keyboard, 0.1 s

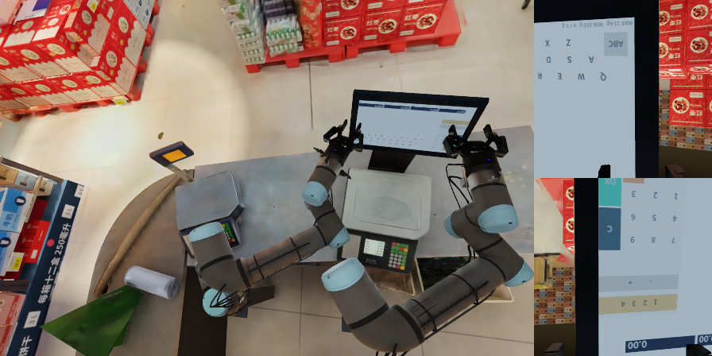R 428 822 429, 8 17 98, -99 -6 9, 88. L 100 856 502, 48 16 86, -88 9 47, 45. Camera 1398, -22 91 35, 97 24 0

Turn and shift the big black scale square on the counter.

R> a1 s2 L> f2 s1 z40
